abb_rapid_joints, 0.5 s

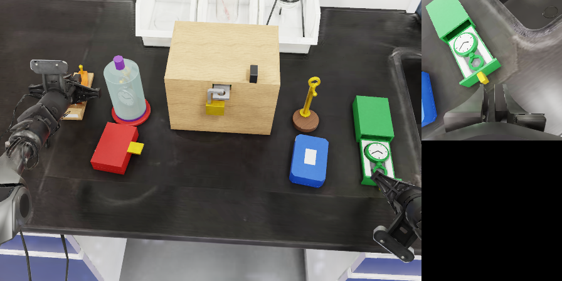R joints -8 101 -48 -49 2 -101, 422 -368 79, 64 -12 -76, -50 -81 -30, 6. L joints 7 154 -122 63 -7 -61, 705 373 49, 92 0 -40, 0 100 0, 0. Camera 17 -17 816, 56 4 -82, 7 -100 0
T_ROB_R: MoveAbsJ [-7.7,101.0,-48.2,-49.3,2.0,-100.9], vmax, fine, tool0;
T_ROB_R: g_MoveTo 6.1;
T_ROB_L: MoveAbsJ [7.3,154.2,-122.3,62.9,-7.3,-60.5], vmax, fine, tool0;
T_ROB_L: g_MoveTo 0.0;

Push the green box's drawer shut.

T_ROB_R: MoveAbsJ [-13.8,106.8,-42.8,-44.8,-17.8,-104.2], vmax, fine, tool0;
T_ROB_R: g_MoveTo 0.0;
